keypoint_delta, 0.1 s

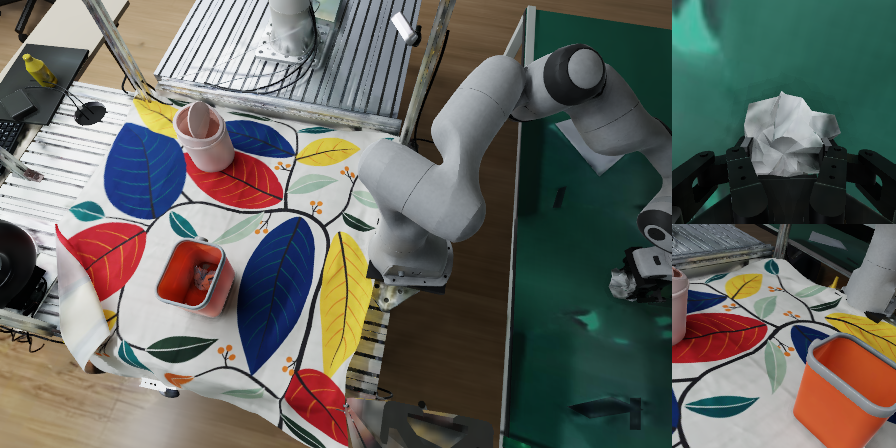R 764 979 277, 2 100 -1, -2 1 100, 49. Camera 998, 0 91 42, 100 0 0

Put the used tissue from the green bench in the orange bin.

R492435498496500543497499463
